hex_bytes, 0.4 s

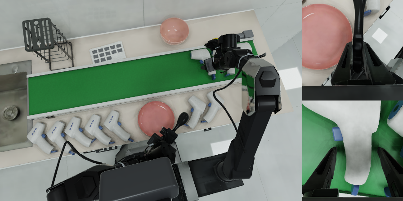R 280 791 379, -13 93 34, 94 1 34, 60. L 71 746 39, 45 72 53, 78 -3 -62, 15. Camera 855, 0 97 25, 100 0 0

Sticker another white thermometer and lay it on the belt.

7FF7FA7DC8017F98026E7800800800800800800FFF
